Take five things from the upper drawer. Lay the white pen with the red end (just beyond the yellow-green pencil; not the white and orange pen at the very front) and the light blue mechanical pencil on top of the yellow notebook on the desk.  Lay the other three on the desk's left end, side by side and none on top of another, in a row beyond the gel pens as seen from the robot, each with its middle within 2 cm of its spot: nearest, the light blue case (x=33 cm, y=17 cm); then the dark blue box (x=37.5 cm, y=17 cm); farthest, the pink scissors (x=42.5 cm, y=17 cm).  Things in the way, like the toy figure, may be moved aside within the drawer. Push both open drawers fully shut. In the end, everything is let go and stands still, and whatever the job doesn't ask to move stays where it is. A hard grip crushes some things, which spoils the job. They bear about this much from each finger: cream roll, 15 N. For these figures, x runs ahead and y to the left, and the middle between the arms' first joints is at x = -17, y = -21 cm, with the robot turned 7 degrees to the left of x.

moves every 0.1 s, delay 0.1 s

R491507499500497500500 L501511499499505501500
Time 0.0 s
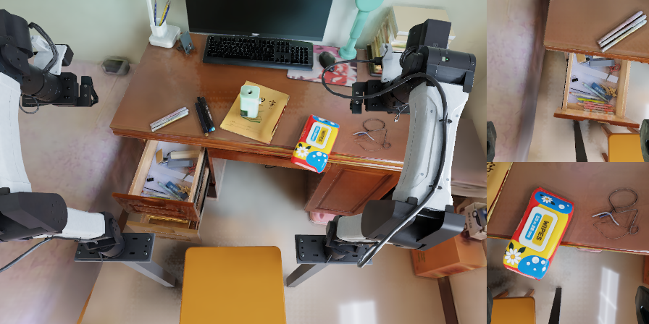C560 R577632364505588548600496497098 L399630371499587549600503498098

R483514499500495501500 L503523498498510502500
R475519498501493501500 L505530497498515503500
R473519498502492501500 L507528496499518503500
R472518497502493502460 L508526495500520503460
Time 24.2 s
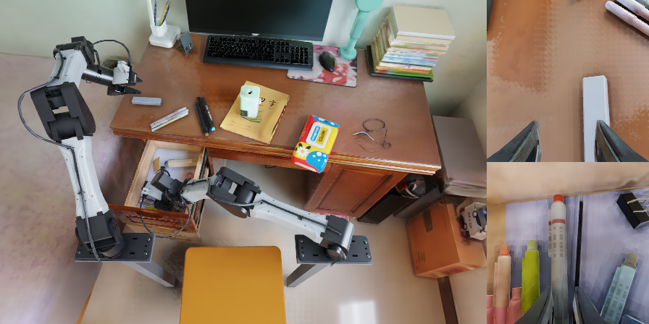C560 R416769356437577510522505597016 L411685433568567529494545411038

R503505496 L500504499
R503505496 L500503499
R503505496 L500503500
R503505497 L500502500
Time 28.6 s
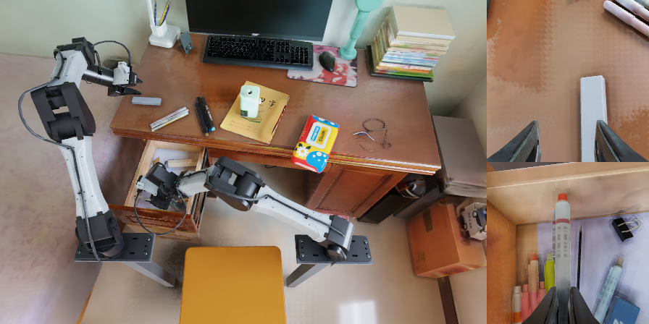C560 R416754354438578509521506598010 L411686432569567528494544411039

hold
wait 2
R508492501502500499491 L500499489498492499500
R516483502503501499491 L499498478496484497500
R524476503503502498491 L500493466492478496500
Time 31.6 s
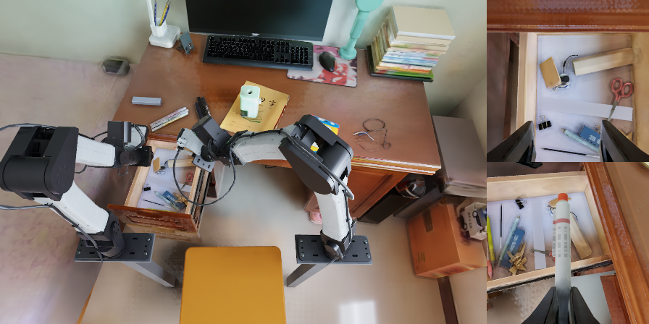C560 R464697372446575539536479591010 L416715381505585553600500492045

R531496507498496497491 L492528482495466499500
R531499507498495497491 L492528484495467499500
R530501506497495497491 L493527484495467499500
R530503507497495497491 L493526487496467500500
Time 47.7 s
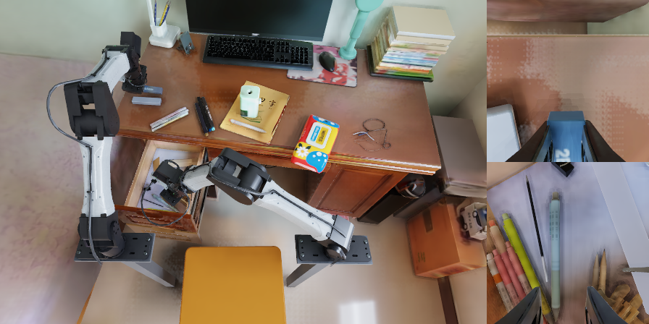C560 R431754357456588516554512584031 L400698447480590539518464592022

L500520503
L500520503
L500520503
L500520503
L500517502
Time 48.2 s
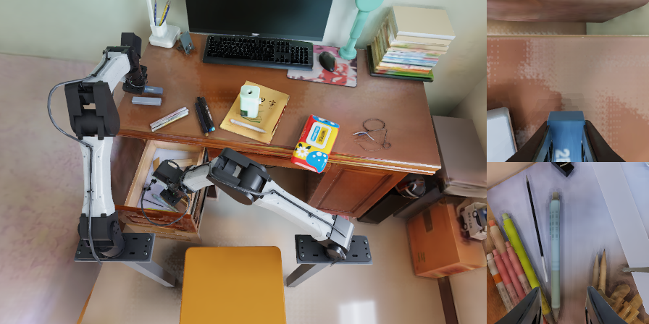C560 R431754357456588516554512584031 L400701447480590538517465592022

L500507503
L500503502
L500503502
L500503500
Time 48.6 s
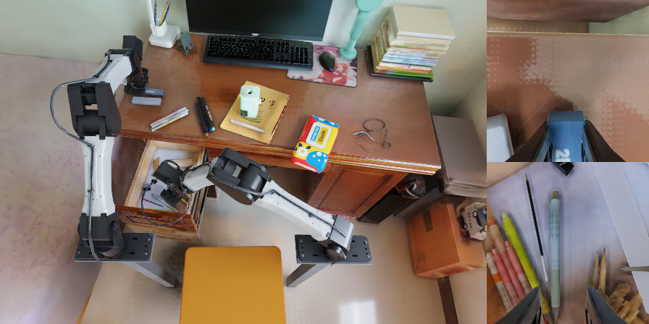C560 R432754357456589516554512584031 L400702447480590538516464592022

L500503500
L500503499
L500503499
L500503499
L500503499
L500503499
L500502499
L500502499
L500502499
L500502499
L500502499
L500502499
L500502499
L500502499
L500502499
R492506499497500502483 L500501499499500500514
R486512496494500503483 L500499499499500500512
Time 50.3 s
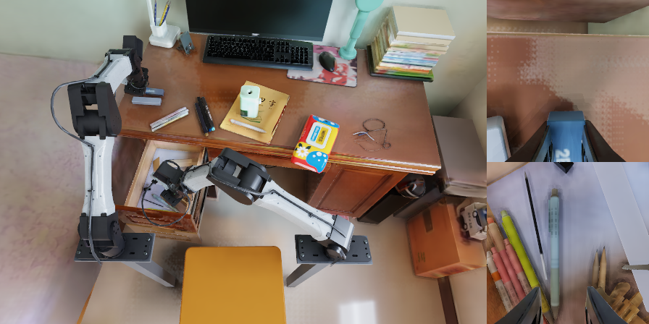C560 R432754357456589515554512584023 L400703448479590539516464592024

R480519497494500504492 L500498499500500500508
R481526496495500502500 L500498498
R485529496496500501500 L500488500501500500500
R485527496 L500478503504500500500
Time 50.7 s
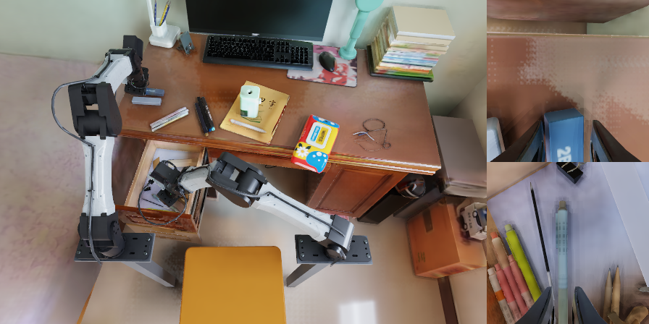C560 R426760358454588512554516583015 L400702448479590539516464592033

R487522496 L500469504505500500500
R489518496 L500462504506500500500
R492516495 L500456506508500500500
R494512494 L500457508509500500500
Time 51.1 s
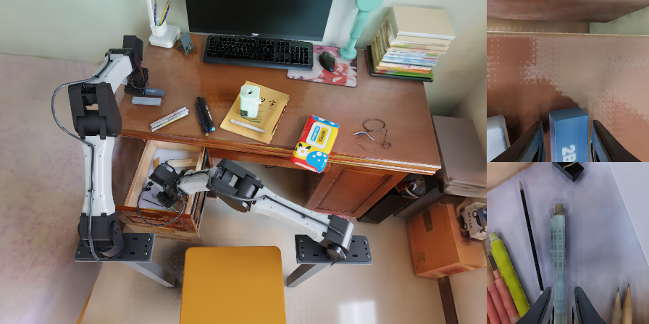C560 R424765359454588512554517582015 L400703448479590538516465592033

R496511493 L500453506509500500500
R496510494 L500449505508500500500
R495510494 L500446504509500500500
R496511493 L500443506510500500500
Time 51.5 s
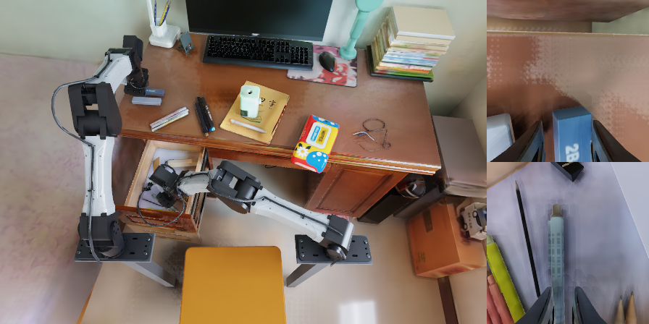C560 R423767359454588512554517582015 L400702447479591536516467593033

R497511493 L500443506510500500500
R497511493 L500440505510500500500
R496511493 L500438507512500500500
R496509493 L500439508512500500500
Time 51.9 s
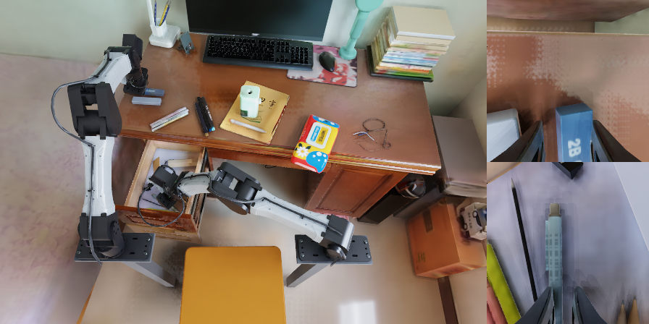C560 R423768359453588512554517582015 L400701446479591535516468593033

R498508493 L500442507511500500500
R499508492 L500447507511500500500
R499508492 L500449507511500500500
R499508492 L500449507511500500500
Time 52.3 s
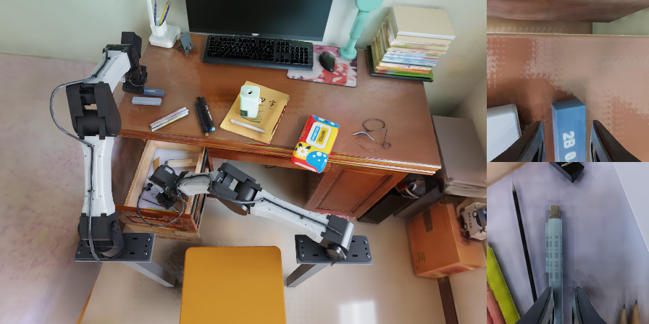C560 R423768359453587512554517582015 L400699446479591536516467593033

R500508493 L500449507511500500500
R501507494 L500454506510500500500
R500502499 L500465505507500500500
R500502499 L500481503504500500500
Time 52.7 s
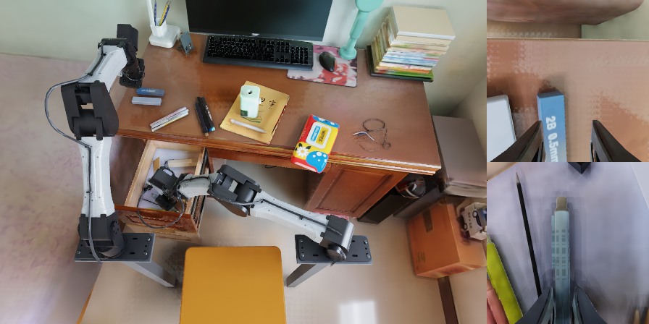C560 R422770357453588511553518583015 L400688447480588543516460590033

R501502499 L500493501
R501502500
R501502500
R501502499
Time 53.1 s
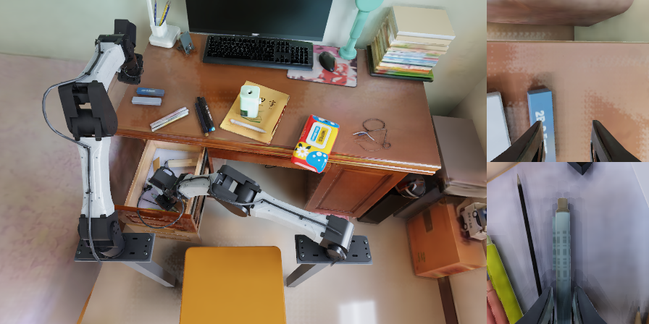C560 R422770357453587511553518583015 L400686448480587544516458590033

R501502499
R502502500
R501502500
R501502500
R501502500
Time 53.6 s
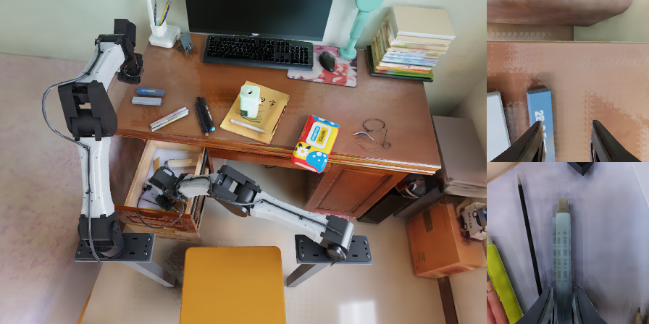C560 R422770357453587511553518583015 L400686448480587545516458589033

R502502500
R502502499
R502502499
R502502500
R502502499
R502502499
R502502499 L500502500
R502502499
R502501499500500499485
R502501499500500499485
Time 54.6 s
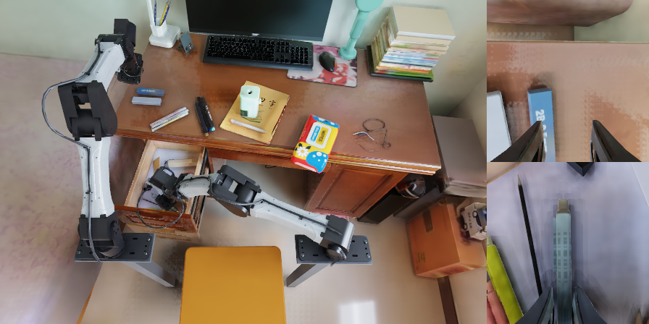C560 R422770357453587511553518583009 L400686448480587544516458590033

R501500500500500499492
R501500499500500499492
R501493500500500499492
R501487500
R501478500
R499469500
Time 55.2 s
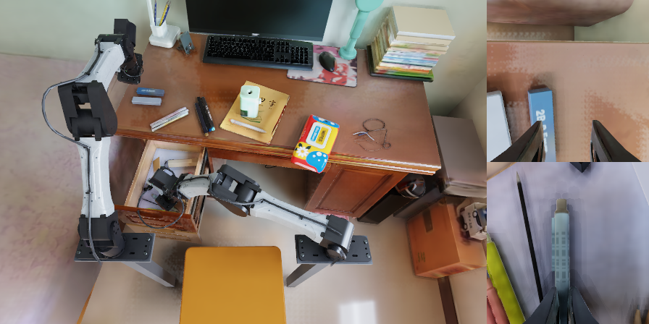C560 R424770357454588510553518583009 L400686448480587544516458590033

R496453502
R491437503
R484439506502500505492
R475443510504500509492
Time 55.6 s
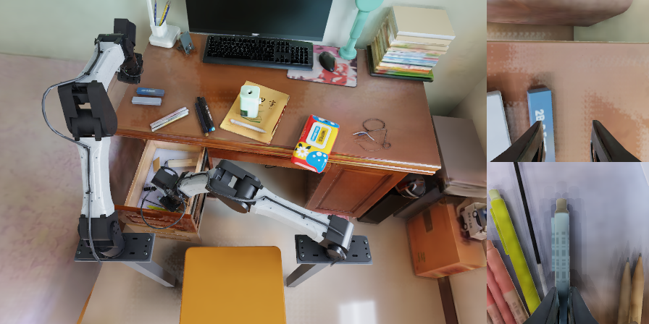C560 R429766354461592508555517582009 L400686448480587544516458589033

R475452511504500509492 L500502500
R479460510503500508492 L500502500
R479462510503500507492 L500502500
R479461510503500508492 L500502500
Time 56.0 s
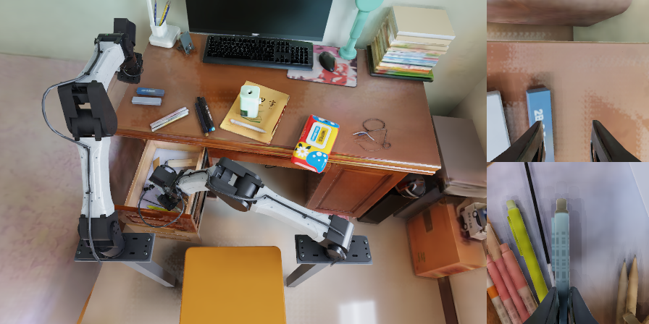C560 R428763355459591508554517582009 L400685448480587545516458589033

R479462510503500508492 L500503499
R482468508503500506492 L500503499
R489481506502500504492 L500503499
R495495503 L500503499
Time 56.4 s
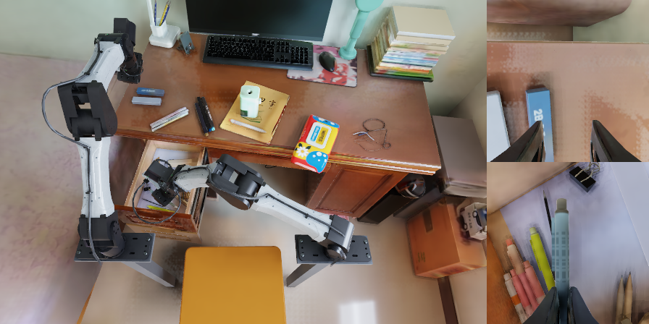C560 R423754357454588511553518583009 L400685448480587545516458589033

R500502501 L500503499
R500502501 L500503499
R500503501 L500503499
R500502501 L500503499
R501504500 L500503499
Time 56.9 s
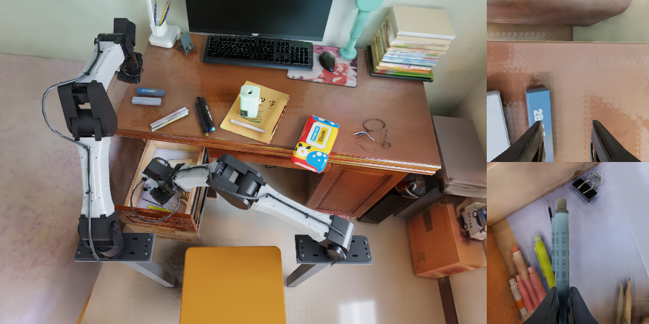C560 R422752357453587511553518583009 L400685448480587545516458589033

R503506499 L500503499
R503506499 L500503499
R503506499 L500503499
R503506499 L500502500
R503506499
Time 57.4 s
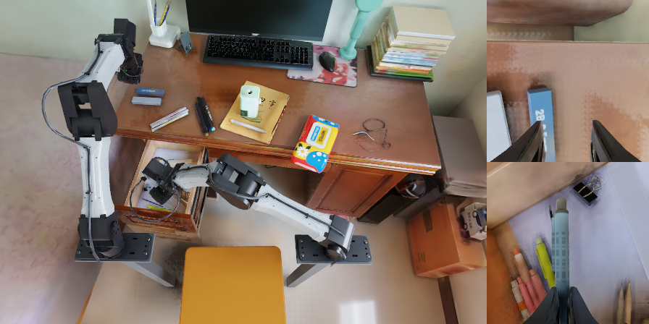C560 R422752357453587511553518583009 L400686448480587544516458590033

R503506499
R503505499
R503505499
R503505499
R503505499
R506494501502500498492
R508482503504499497492
R511468505506498496492
R507447509509496497492
R500428515512495500492
